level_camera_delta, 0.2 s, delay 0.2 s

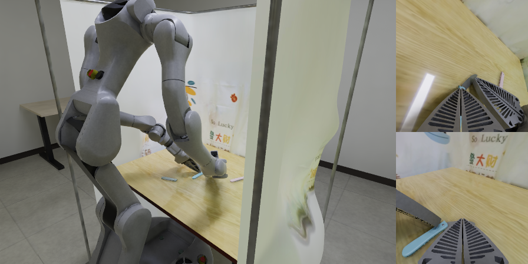R 72 681 1209, -7 52 85, 100 0 8, 0. L 8 679 1215, 67 74 9, 70 -58 -42, 0. Camera 702, 0 34 94, 100 0 0

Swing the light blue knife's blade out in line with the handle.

R496501509500499500500 L497503496499501501500
